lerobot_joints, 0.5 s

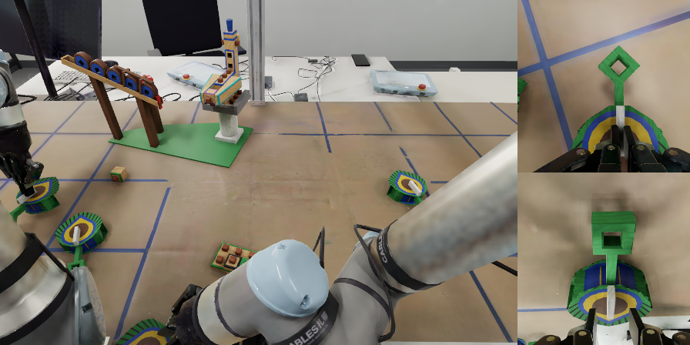R joints 143 -75 147 -195 -69 151, 95 128 71, 2 63 -78, -100 3 0, 33. L joints -58 -102 -116 -61 102 230, 427 546 83, -24 8 -97, 32 95 -1, 7. Camera -67 -31 587, 74 2 -67, 2 -100 -1
{"right_j1.pos": 143.0, "right_j2.pos": -75.4, "right_j3.pos": 146.9, "right_j4.pos": -194.6, "right_j5.pos": -69.3, "right_j6.pos": 150.9, "right_grip.pos": 37, "left_j1.pos": -58.3, "left_j2.pos": -101.5, "left_j3.pos": -115.6, "left_j4.pos": -61.4, "left_j5.pos": 101.8, "left_j6.pos": 229.7, "left_grip.pos": 8}

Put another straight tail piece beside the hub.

{"right_j1.pos": 144.3, "right_j2.pos": -71.2, "right_j3.pos": 145.2, "right_j4.pos": -197.6, "right_j5.pos": -70.1, "right_j6.pos": 152.0, "right_grip.pos": 34, "left_j1.pos": -58.3, "left_j2.pos": -101.5, "left_j3.pos": -115.6, "left_j4.pos": -61.4, "left_j5.pos": 101.8, "left_j6.pos": 229.7, "left_grip.pos": 0}
